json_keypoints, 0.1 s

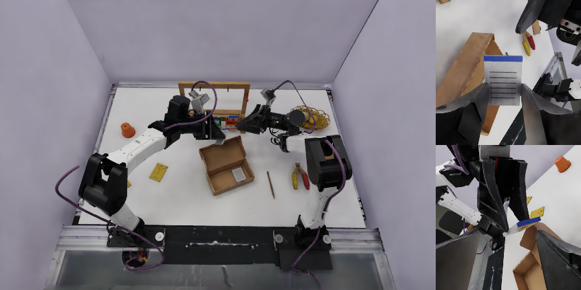R 360 -72 234, 11 99 12, 65 2 -76, 70. L 337 6 198, 31 -84 -45, -42 -54 73, 43. Camera -149 10 974, 50 0 -87, 1 -100 1
{"right": {"points": [347.3, -191.0, 220.6, 330.8, -73.3, 268.5, 389.5, -71.7, 200.4]}, "left": {"points": [299.4, 107.1, 251.4, 323.3, -10.7, 220.7, 349.7, 23.5, 174.7]}}

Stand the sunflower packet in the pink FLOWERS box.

{"right": {"points": [348.4, -185.3, 218.7, 329.1, -68.0, 267.0, 388.4, -65.1, 198.1]}, "left": {"points": [320.1, 123.4, 247.3, 320.3, 1.2, 235.7, 350.5, 15.9, 196.4]}}
